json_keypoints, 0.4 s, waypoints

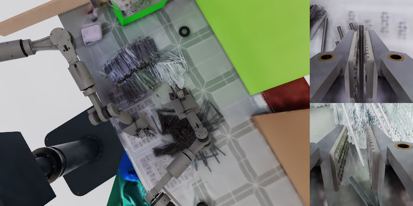R 642 -11 22, 15 69 -71, 98 -21 0, 15. L 407 -124 54, 12 -42 -90, -99 -1 -13, 5. Camera 466 -110 1049, 5 9 -99, 84 -54 -1
{"right": {"points": [624.6, -93.5, 107.1, 625.0, -7.0, 22.0, 659.5, -14.3, 22.1]}, "left": {"points": [392.3, -74.0, 161.7, 394.6, -124.5, 52.1, 419.7, -124.4, 55.5]}}

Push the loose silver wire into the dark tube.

{"right": {"points": [623.6, -98.6, 104.4, 624.1, -12.0, 19.2, 660.2, -20.0, 19.4]}, "left": {"points": [391.2, -73.0, 161.0, 397.3, -124.6, 52.4, 417.1, -124.4, 55.2]}}
